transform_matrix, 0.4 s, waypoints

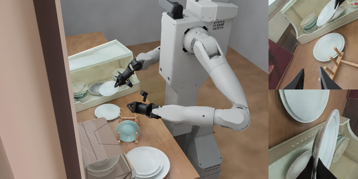R 419 -175 141, 71 -2 -70, 70 12 70, 4. L 420 124 185, 48 -84 -27, -78 -25 -58, 25. Camera 887 1500 1299, -28 -78 -56, -94 34 0
right matrix: -0.071 0.702 0.709 0.419 0.993 0.118 -0.018 -0.175 -0.096 0.703 -0.705 0.141; gripper: 0.004
left matrix: -0.415 -0.776 0.475 0.420 -0.484 -0.254 -0.837 0.124 0.770 -0.578 -0.270 0.185; gripper: 0.025

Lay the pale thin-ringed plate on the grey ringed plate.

right matrix: 0.316 0.631 0.709 0.426 0.948 -0.183 -0.259 -0.254 -0.034 0.754 -0.656 0.112; gripper: 0.000
left matrix: -0.017 -0.812 0.583 0.396 -0.497 -0.499 -0.710 0.173 0.868 -0.302 -0.395 0.159; gripper: 0.026
